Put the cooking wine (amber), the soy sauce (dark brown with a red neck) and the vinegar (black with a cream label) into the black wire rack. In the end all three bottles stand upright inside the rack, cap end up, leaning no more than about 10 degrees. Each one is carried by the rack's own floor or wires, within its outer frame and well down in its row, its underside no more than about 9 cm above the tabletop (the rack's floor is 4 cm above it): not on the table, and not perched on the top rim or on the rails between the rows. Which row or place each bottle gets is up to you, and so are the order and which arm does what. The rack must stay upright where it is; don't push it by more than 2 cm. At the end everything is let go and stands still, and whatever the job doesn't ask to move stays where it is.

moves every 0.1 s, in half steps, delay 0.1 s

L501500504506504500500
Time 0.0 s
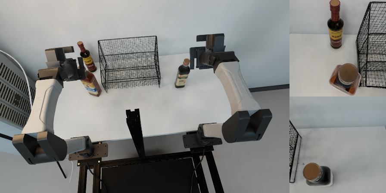C561 R567662384495570571600500507074 L413662370490568572599501513073

L502500509511508501500
L504500515523514502500
L508508519528520502500
L508514522530524501500
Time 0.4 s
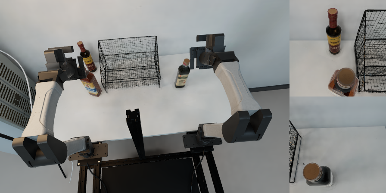C561 R567662384495570571600500507074 L414661372493561579600500509073

L507510530533526501500
L510504533535528501500
L513500534540528500500
L513498534541530499500
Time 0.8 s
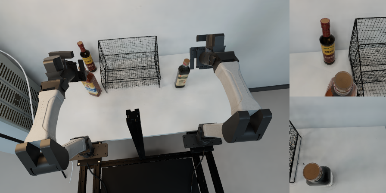C561 R567662384495570571600500507074 L414663375500549587600499500073

L514496532541530499500
L514494532541530496500
L516492531541530496500
L516490528540530495500
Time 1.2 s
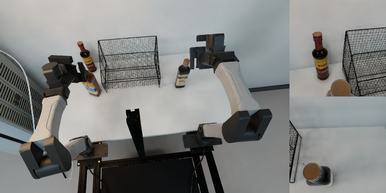C561 R567662384495570571600500507074 L415663380513530595599498487073

L516492525537528495500
L517498523529524494500
L516504518525522492500
L514506517523522491500
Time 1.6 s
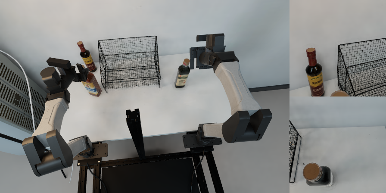C561 R567662384495570571600500507074 L416661384524513596597500476073

L512510511519518492500
L511514507513516491500
L511512501508510494500
L507512499503508495500
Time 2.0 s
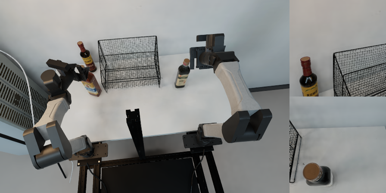C561 R567662384495570571600500507074 L417659386531502595595501469073

L505518496499504496500
L502528496495502494500
L502532496492502494500
L500532497490502495500
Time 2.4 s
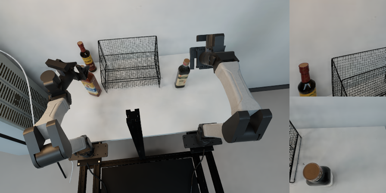C561 R567662384495570571600500507074 L418658386532499595595501468073

L500520497495500497500
L500510497
L500504497
hold
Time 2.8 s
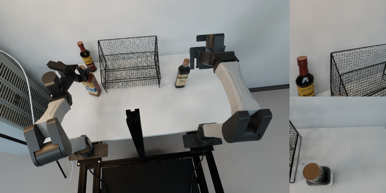C561 R567662384495570571600500507074 L418662386533502594594498467073

L498496501
L498496501
L498496501
L498496501
L498496501
L498496501
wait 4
L500498500500500500460
L500498500500500500460
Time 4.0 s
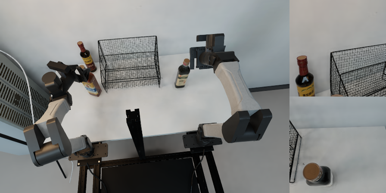C561 R567662384495570571600500507074 L418662386533502594594498467066

L500496500500500500460
L500498500500500500462
L500498500500502500467
L503498500500502500468
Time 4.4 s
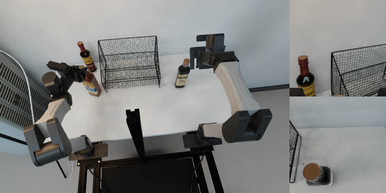C561 R567662384495570571600500507074 L417662386532502595595498468033

L503498500500502500468
L503476500
L503456500
L502414499500498500490
L502372499504494502490
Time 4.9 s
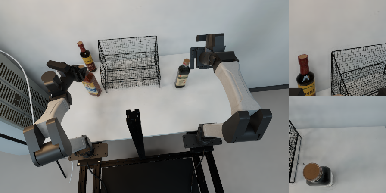C561 R567662384495570571600500507074 L417662386532505595595496468033

L500328497510482502490
L499332498522484507490
L500342503533488511490
L494320502539480512490
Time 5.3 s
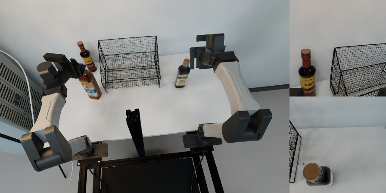C561 R567662384495570571600500507074 L417655385527517595596490475033

L494342505536482511490
L498350504537488510490
L498356504543494511490
L495318504544484512490
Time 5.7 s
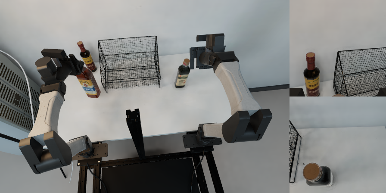C561 R567662384495570571600500507074 L417652385520521596598490481033

L498318504544486512490
L500318506547490512490
L498334504550494513490
L496310501547482512490
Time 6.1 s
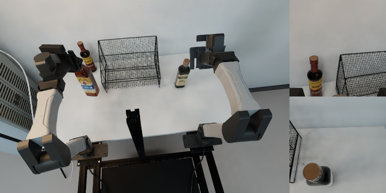C561 R567662384495570571600500507074 L416646385515521596599492486033

L500320500543484511490
L501320502547490510490
L495338504550494510490
L494318502547484510490
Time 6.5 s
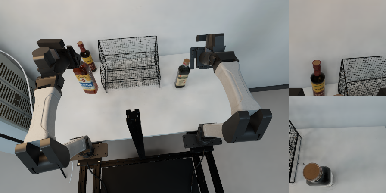C561 R567662384495570571600500507074 L417641385511523597599493490033

L497324503545484509490
L497324503547488510490
L500340506552494509490
L495320504549484508490
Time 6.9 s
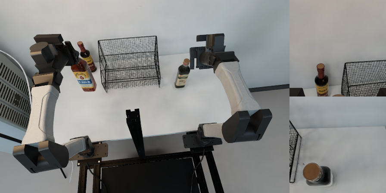C561 R567662384495570571600500507074 L416634385505523597600496496033

L498328504546486508490
L498328504548488507490
L495340504552492506490
L509336511548488507490
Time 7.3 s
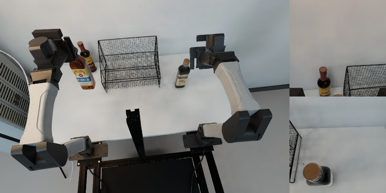C561 R567662384495570571600500507074 L417629385501523597600497500033

L512344511545490507490
L511344509548492507490
L501350504551494504490
L509334508551486504490
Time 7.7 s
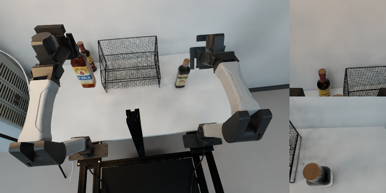C561 R567662384495570571600500507074 L420628386499525597600499501033

L508336506551488504490
L506336508551490504490
L498346501554494502490
L519354513551492501490
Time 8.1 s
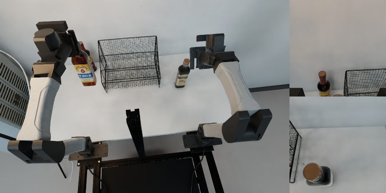C561 R567662384495570571600500507074 L421624387496524597600500504033

L546358526548492501490
L545356525548494501490
L526354518551496499490
L495352504553492497490
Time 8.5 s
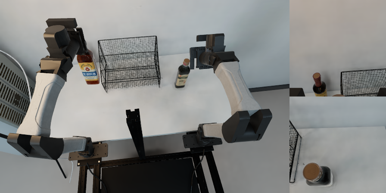C561 R567662384495570571600500507074 L431625390498526596600502502033

L479350500553488497490
L479350500553490497490
L484350500553492497490
L509354511551494499490
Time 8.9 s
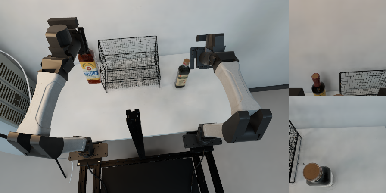C561 R567662384495570571600500507074 L429622390494524597600503505033

L542372522548496498490
L569396536541498496490
L591422551535502494490
L570442551528502492490
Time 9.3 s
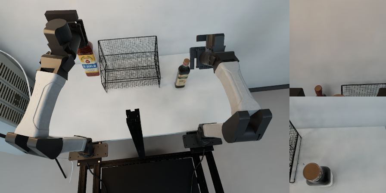C561 R567662384495570571600500507074 L436612391492514599600505507033

L565448552526498491490
L564444548526496491490
L573434549529494491490
L561430538531496490490
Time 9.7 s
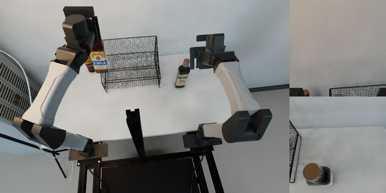C561 R567662384495570571600500507074 L446614398492516598599507507033

L568432537529498488490
L565436539528498487490
L566436541528496487490
L555444534527496488490
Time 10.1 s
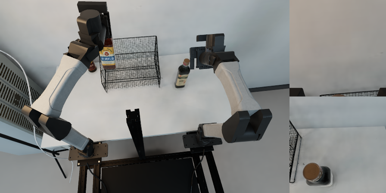C561 R567662384495570571600500507074 L456612402492513599599508507033

L551448530524498488490
L543448526524498488490
L539446525524498488490
L535448520522498486490
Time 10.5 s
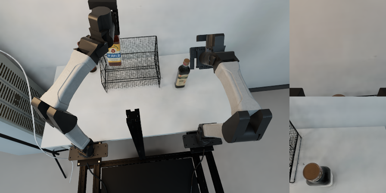C561 R567662384495570571600500507074 L462612405492512599599508507033

L534450518522500486490
L529452515521500488490
L527456514521500488490
L529456515521500488490
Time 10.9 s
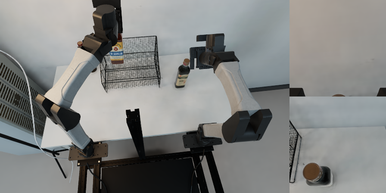C561 R567662384495570571600500507074 L465611407492511599599508508033

L531458515519500489490
L534456516521502488490
L529456512519502489490
L523458509518502487490
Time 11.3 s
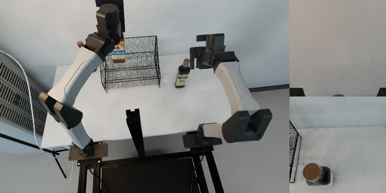C561 R567662384495570571600500507074 L467611408491511599599508508033

L518456509518500487490
L514458507518500487490
L515462506517502489490
L516466507517502489490
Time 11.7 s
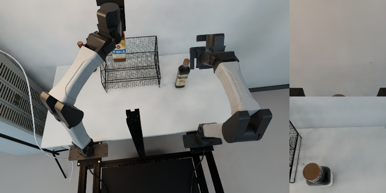C561 R567662384495570571600500507074 L468610408491510599599507509033

L516466507517502489490
L514466507517502489490
L511468507515502490490
L505472506513500491490
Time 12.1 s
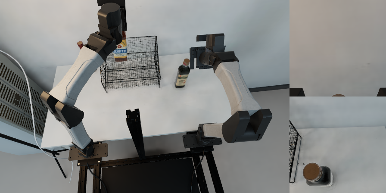C561 R567662384495570571600500507074 L469609408492508599600506508033

L502478506510500494490
L501486504507500496490
L501494502
hold
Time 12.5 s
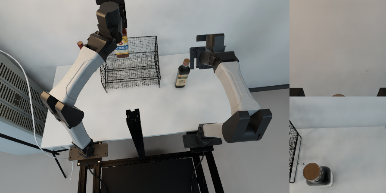C561 R567662384495570571600500507074 L470605409492503600600502508033

hold
L500506500
L500506500
L504522499497502500490
L506538498
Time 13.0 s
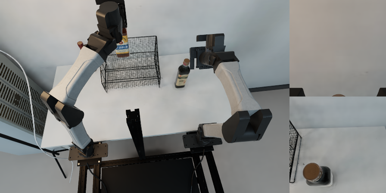C561 R567662384495570571600500507074 L470605409492502600600501508033

L507552496496502498490
L507554489496504498490
L501534489500504494490
L494512492505502490490
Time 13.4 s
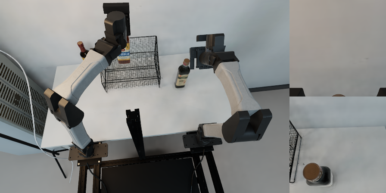C561 R567662384495570571600500507074 L472623412492510599599507507033

L489498496510502487490
L486496502511502485490
L486516502510502487490
L483536501507502489490
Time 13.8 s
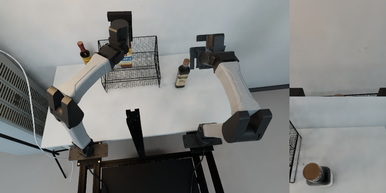C561 R567662384495570571600500507074 L473629413493510599600505506033

L482524497505500490490
L482526497505500490490
L483522496507500489490
L488508495510500487490
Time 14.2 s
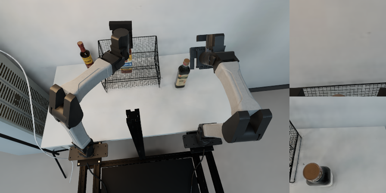C561 R567662384495570571600500507074 L472641414493513599600505506033

L489512493507500489490
L489510493505500490490
L490502495508500491490
L490504495505500490490
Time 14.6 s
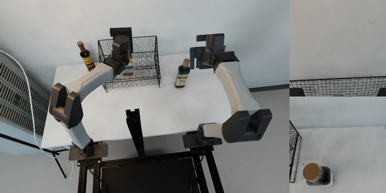C561 R567662384495570571600500507074 L472649414493513599600503506033

L489504496504500492490
L489498496502500493490
L489500496502500493490
L489504496
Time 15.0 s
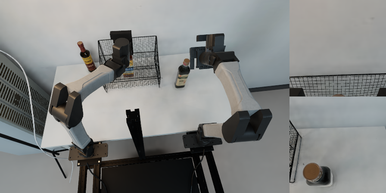C561 R567662384495570571600500507074 L472651414494513599600502506033

L489508493500500494490
L489506493
L490506495496500495490
L489512493
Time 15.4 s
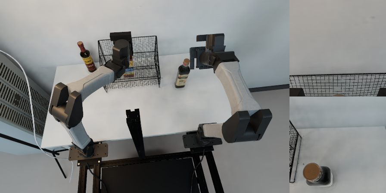C561 R567662384495570571600500507074 L472652414494512599600501506033

L489518493495500497490
L489518493495500497490
L491518492493500498490
L491518492493500498490
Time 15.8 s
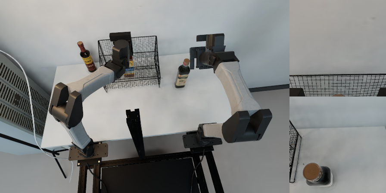C561 R567662384495570571600500507074 L472652414494512599600500506033

L491518492493500498490
L491518492493500498490
L491518492493500498490
L491518492492500499490
L494518492493502501490
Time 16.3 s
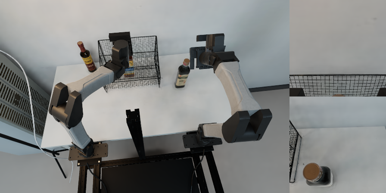C561 R567662384495570571600500507074 L471653414493512599600498507033

L496518493493502504490
L496516493493500504490
L499516496493500504490
L499516496493500504490
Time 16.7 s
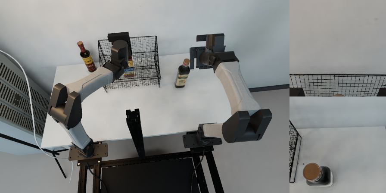C561 R567662384495570571600500507074 L471653414494512599600497507033

L499516496493500504523
L499516496493500504523
L499516496494500505522
L500526500492500506500
L503544503488500510500
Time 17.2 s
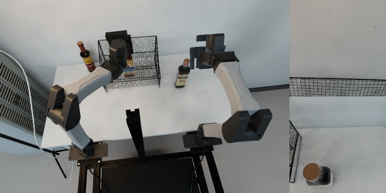C561 R567662384495570571600500507074 L470648413494508599600494507056

L503552503485500510500
L503550503485500510500
R500500500506496500500 L504546483488500510500
R498502501508492501500 L505534462491500511500
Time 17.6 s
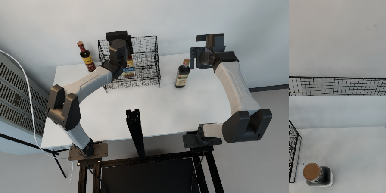C561 R566662384495570572600500507074 L470651413494512599600496507055

R496504501517486501500 L495516436495500510500
R494510500523480502500 L490504411499502508500
R494512502527476504500 L457488421505502506500
R491508508531472505500 L427478441511500501500
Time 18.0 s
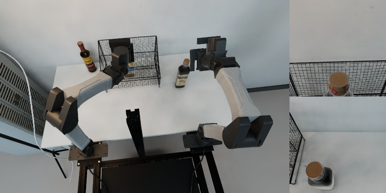C561 R566663382489563577599500514074 L471656402496516599600502504055

R490500513525476505500 L436480471513500500500
R488498513524476503500 L428488490513502500500
R486498512524478503500 L431494496513506500500
R488504508524478506500 L418498493513510500500
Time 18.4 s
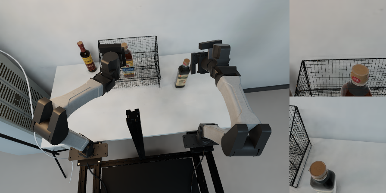C561 R565663383480554582597501523074 L460656399494514599600502506055

R491504505517482504500 L441488492514510498500
R491502505518482506500 L448484500516512497500
R490502506521480506500 L448486507517512499500
R491506502521478506500 L437496509517514499500
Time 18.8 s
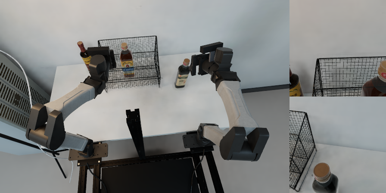C561 R565664384471544585595501531074 L447659400496511599600501504055

R491506502517482504500 L447494506513510500500
R488502502518482506500 L451494507513512500500
R488502502519480507500 L454490513516514500500
R490504501522478507500 L445500518516514500500
